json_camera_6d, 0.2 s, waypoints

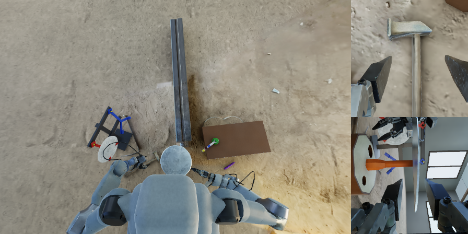R 119 363 1241, -92 -37 13, 0 -35 -94, 30. L -218 341 1391, 48 5 87, 49 81 -32, 65. Camera 1516, -1 -36 -93
{"right": {"position": [0.119, 0.363, 1.241], "rotation": [-0.390, 0.861, -0.326, 0.004, -0.352, -0.936], "gripper": 0.030}, "left": {"position": [-0.218, 0.341, 1.391], "rotation": [0.728, -0.580, -0.366, 0.488, 0.813, -0.319], "gripper": 0.065}}

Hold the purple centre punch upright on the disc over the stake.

{"right": {"position": [0.159, 0.371, 1.255], "rotation": [-0.456, 0.824, -0.336, -0.127, -0.433, -0.892], "gripper": 0.036}, "left": {"position": [-0.218, 0.341, 1.391], "rotation": [0.728, -0.580, -0.366, 0.488, 0.813, -0.319], "gripper": 0.065}}
